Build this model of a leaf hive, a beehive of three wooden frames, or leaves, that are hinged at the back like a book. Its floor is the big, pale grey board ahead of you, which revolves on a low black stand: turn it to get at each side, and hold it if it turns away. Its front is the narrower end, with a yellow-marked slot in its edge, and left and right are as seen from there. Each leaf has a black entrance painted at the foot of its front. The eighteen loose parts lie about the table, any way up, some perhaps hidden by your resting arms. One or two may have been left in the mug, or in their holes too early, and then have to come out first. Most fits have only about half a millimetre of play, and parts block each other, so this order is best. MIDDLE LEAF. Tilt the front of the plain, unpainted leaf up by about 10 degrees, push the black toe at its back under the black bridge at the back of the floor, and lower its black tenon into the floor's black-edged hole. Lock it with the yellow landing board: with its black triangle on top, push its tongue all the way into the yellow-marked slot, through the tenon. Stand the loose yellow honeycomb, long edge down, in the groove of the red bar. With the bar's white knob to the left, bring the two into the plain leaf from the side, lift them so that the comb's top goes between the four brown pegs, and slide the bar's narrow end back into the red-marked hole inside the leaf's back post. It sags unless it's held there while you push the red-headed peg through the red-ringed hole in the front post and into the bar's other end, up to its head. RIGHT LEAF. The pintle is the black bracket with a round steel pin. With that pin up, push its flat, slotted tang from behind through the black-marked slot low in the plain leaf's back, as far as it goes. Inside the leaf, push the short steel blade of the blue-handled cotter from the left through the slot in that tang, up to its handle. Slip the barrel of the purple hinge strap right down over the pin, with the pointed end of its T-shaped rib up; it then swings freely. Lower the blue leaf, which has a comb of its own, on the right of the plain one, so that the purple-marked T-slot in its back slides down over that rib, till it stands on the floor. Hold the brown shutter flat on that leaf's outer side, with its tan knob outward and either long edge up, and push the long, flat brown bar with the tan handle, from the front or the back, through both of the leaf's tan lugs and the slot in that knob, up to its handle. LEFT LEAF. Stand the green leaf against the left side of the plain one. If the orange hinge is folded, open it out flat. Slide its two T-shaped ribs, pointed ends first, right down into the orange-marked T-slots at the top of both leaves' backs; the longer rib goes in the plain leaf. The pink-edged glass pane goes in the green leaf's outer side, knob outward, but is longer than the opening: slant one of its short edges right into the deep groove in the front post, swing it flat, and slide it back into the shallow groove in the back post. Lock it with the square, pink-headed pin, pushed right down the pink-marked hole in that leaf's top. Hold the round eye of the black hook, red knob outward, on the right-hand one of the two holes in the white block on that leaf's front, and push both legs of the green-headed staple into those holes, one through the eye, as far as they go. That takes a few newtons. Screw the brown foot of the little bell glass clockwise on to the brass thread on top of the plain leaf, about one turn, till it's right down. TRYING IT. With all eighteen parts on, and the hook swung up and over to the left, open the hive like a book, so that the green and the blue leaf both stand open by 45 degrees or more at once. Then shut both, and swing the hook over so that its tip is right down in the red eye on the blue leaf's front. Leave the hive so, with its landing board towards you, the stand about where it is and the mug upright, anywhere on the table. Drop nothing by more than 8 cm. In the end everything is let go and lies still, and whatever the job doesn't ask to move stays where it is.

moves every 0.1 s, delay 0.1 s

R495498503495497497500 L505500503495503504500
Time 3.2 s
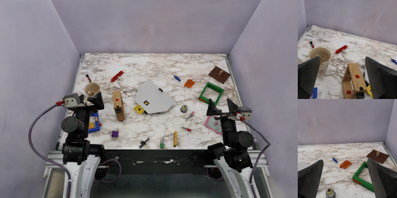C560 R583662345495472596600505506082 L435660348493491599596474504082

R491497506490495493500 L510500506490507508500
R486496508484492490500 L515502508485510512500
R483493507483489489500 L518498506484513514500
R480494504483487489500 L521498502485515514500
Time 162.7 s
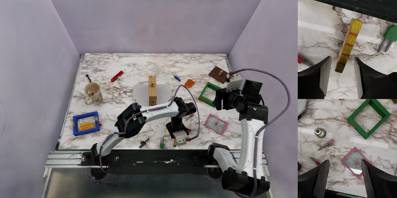C560 R590680353483567572597499524059 L540732322514588454404501474041

L500500500500500500460
L500500500500500500473
L499501500500499500489
L499501500500499500489
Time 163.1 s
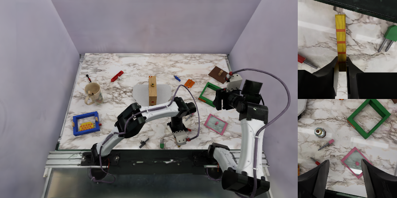C560 R590680353483567572597499524059 L540732322514587454403502474011

L499501500500499500489
L499502500
L499502500
L499503500
L498503500
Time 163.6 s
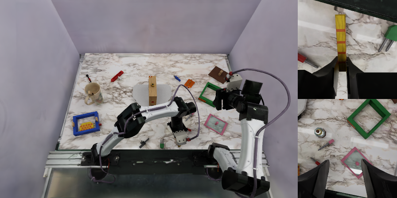C560 R590680353483567572597499524059 L541731322515587454403503474011

L498503500
L499501500
hold
hold
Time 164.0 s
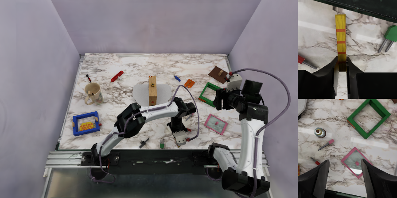C560 R590680353483567572597499524059 L540732322515587454404502473011

hold
L500491500
L500483500
L500474505501498499490
L501465511502496498490
L501460527504490495490
L499459541506484494490
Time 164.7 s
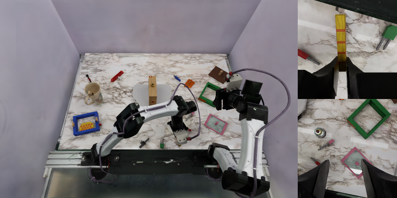C560 R590680353483567572597499524059 L541725323518588455404505471011

L495460554508479493490
L494461559509476493490
L494461559510476492490
L495460559511476491490
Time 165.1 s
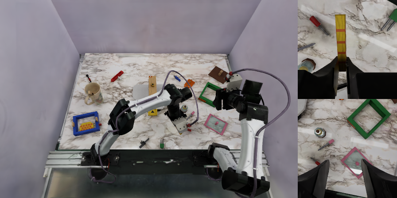C560 R590680353483567572597499524059 L538714338532588465414512451011

L494458559512476490490
L492457560513475489490
L490460557512476490490
L490464554511478491490
